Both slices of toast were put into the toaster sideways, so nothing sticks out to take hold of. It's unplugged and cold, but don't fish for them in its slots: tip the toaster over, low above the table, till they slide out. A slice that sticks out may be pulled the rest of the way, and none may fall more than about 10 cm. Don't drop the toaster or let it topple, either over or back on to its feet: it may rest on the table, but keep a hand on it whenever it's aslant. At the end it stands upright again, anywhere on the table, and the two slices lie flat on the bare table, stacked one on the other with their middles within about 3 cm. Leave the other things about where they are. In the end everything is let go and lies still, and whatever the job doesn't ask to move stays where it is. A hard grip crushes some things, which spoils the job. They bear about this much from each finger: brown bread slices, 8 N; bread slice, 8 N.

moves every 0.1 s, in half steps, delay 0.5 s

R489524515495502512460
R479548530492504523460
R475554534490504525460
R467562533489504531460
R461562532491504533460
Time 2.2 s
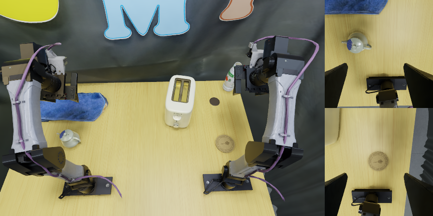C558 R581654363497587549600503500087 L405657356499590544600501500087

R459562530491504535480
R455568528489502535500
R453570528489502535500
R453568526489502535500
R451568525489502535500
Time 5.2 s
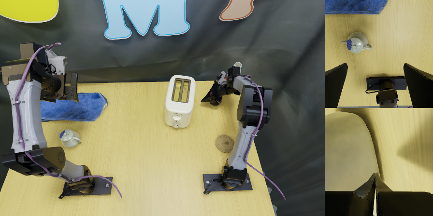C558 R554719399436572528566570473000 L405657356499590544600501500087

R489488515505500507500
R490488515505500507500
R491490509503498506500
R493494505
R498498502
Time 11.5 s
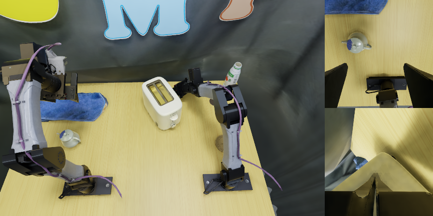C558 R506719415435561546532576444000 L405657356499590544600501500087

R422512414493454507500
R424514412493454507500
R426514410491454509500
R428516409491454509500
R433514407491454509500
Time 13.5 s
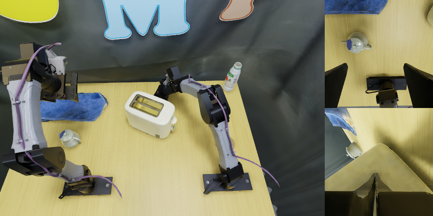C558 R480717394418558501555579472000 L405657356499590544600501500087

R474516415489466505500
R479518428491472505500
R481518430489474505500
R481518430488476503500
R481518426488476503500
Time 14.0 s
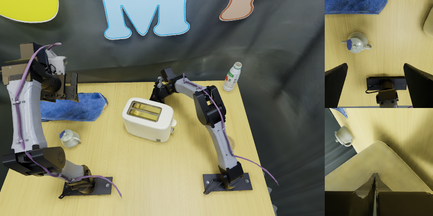C558 R476717386420558487559578480000 L405657356499590544600501500087

R479518422488474501500
R481520426486476501500
R482520434488478501500
R485520444490482503500
R487518448490486501500
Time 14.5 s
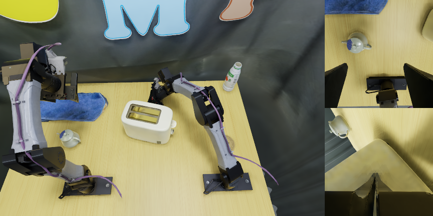C558 R475717382420557481560579486000 L405657356499590544600501500087

R487518448488486501500
R487518448488486501500
R487518448488486501500
R487518448488486501500
R487518448488488501500
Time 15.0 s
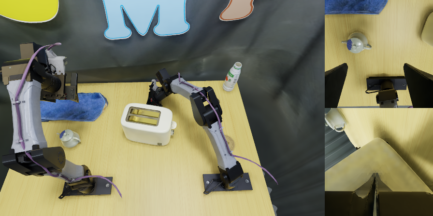C558 R474717379421557476560579489000 L405657356499590544600501500087

R493512469492492499500
R497506488496496500500
R499504492498496500500
R506496505506496503500
R515488515512496503500
R524480524520494506500
R527474531525492506500
R526478527522494506500
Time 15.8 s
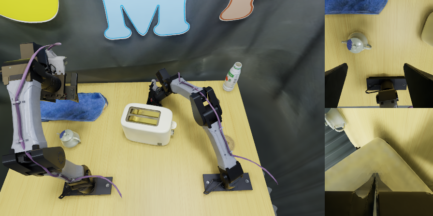C558 R474717379421557476561579489000 L405657356499590544600501500087

R520484522516498506500
R515490511510498503500
R511488507508500501500
R509488507506500501500
R511488507
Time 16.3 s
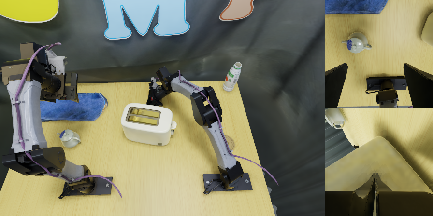C558 R475715380421557476559580496000 L405657356499590544600501500087

R509488507
R508488505
R504488502
R502488500
R500488500
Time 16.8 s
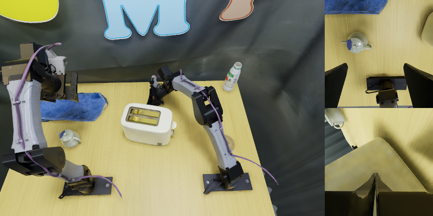C558 R476715382421557477558581499000 L405657356499590544600501500087

R500490500
R500494500
hold
R500504500
R500506500
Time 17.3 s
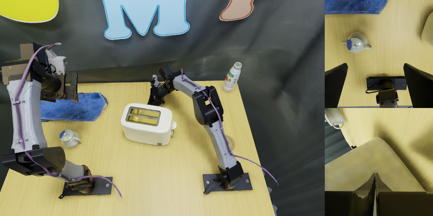C558 R477714382421557478558581500000 L405657356499590544600501500087

R500506500
R500506500
R500504500
R500504498
R500504498
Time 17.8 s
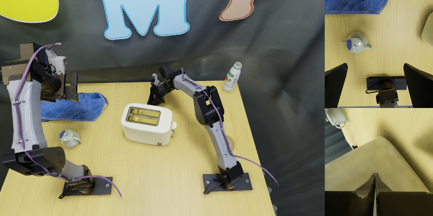C558 R477713383421557479558581501000 L405657356499590544600501500087

R500504498
R500504498
R500504498
R500504498
R523496508514498505540 L509512507508508497460
R546488519529496509540 L519524514517518494460
R568476529543494514540 L531532511521526490460
R573462535552492519540 L540526506525532488460
R571464533554490519540 L544526506527534487460
R568472525552488519523 L546530506527534487480
R565480518550488521506 L546534506525534486500
R563484514550486523500 L546536506525534486500
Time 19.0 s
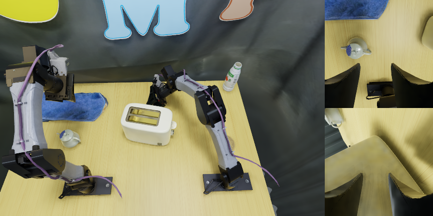C558 R480715383420557480558582503039 L405660359501588547600500498048

R561482510550486523500 L546536506527536487500
R560482506550486523500 L544536506528536485500
R556482501550486523500 L544534504528534485500
R555484497550486523500 L546534504527534487500
R549486493550486521500 L546534502527534487500
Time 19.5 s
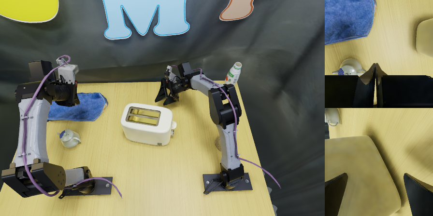C558 R496710391414552498548581534086 L412669362517577561597496478000

R548488487548486521500 L546534502527534487500
R544488482548486521500 L544534502527534487500
R540488478548486519500 L544532500527534487500
R537490471548484519500 L544530498527534487500
R533490467549484517500 L544530498525534486500
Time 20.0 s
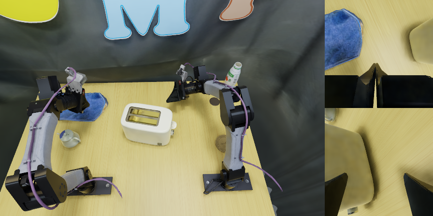C558 R510710393409539510537570561086 L419678366534563569591496459000

R528492461549484517500 L543530496525534486500
R524492456547484515500 L543532494525536486500
R517494447545482512500 L541538492523536486500
R513494445545482510500 L541538488521536488500
R508494440547482511500 L542536486521536488500
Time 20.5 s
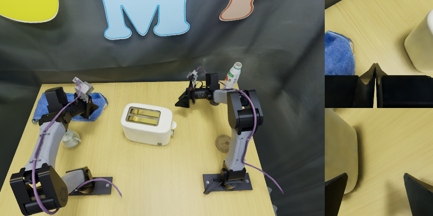C558 R519710391405525517528549583086 L426687369551547572582500442000

R504494436547482509500 L542536484521536488500
R499496428544482506500 L544538480521536488500
R493496425542482506500 L545540476519536488500
R487492424542482504500 L545538474517536490500
R483496426534482503500 L541536472511534491500
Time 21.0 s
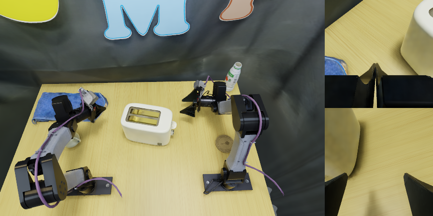C558 R524710384402512517519519596086 L432694371567529568569509428000

R484496440528484503500 L537530471507530491500
R483496450522486502500 L533524473507524493500
R482498456516488502500 L529522475503520494500
R484496462514490501500 L524520476499518494500
R485498468510490501500 L518514482500516496500
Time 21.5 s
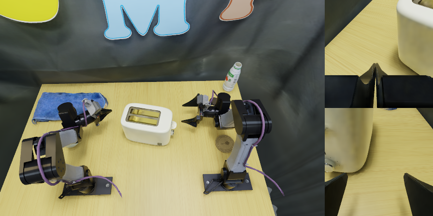C558 R524709372401505512511489599086 L437700371578514560557522421000

R489498473508492501500 L516514481498514496500
R489498473510492501500 L516512483500512496500
R489496473510492501500 L518512484500512496500
R488498475508492501500 L516514481498512496500
R490498479506494501500 L514512483496510496500
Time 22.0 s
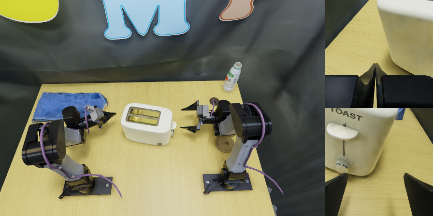C558 R522708363400502506506471596086 L442705369586508550547528416000

R491500485504494500500 L511508485496508498500
R493500489 L509506487494508497500
R493500491 L509504487496506498500
R495500491 L507500489498506498500
R495502491 L507502491
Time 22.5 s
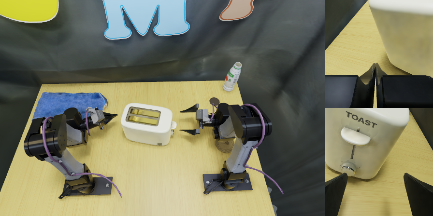C558 R520707359400501504504465594086 L443706368588506547543531415000

R497502494 L507502491
R496502496 L505502492
R498502496 L502502496
hold
hold
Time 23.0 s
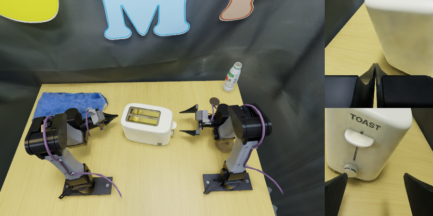C558 R520707358400501503503464593086 L444707367589505545541530414000

hold
hold
R491506489500496500500 L510502497500502502500
R482508478500492500500 L523506492500506504500
R475512469496490500500 L529506489499508506500
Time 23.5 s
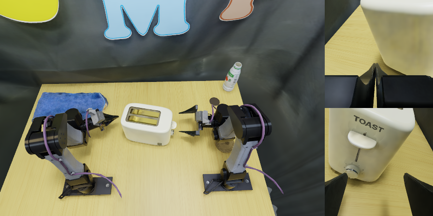C558 R519707358400501502501464593086 L445707366590505543540528413000

R475516465494490497500 L527502491505508509500
R477518466494490497500 L525494494511506511500
R479516468498492498500 L524494496513506511500
R484506478502494500500 L520490496515508510500
R487502487502494500500 L517486496514508505500
R491504493500496500500 L523486488510514501500
